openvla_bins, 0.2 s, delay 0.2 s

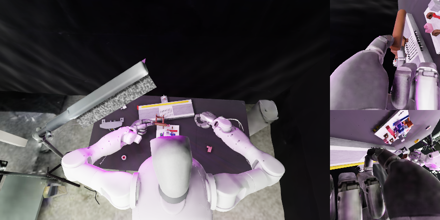R 216 86 1250, -49 35 80, 12 93 -33, 0, tips -36 -93 190, -39 -97 191, -26 -79 97, -5 -80 91, 14 -85 82. L -79 89 1226, 99 -7 14, -15 -13 98, 18, tips -40 88 191, -40 116 192, -22 83 95, -3 85 90, 15 90 78. Camera 1301, -1 -40 -91

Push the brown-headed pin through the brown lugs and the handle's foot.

128 128 128 128 128 128 0 128 128 128 128 128 128 128 128 128 128 128 128 128 128 128 139 135 131 100 134 118 0 128 128 128 128 128 128 128 128 128 128 128 128 128 128 128
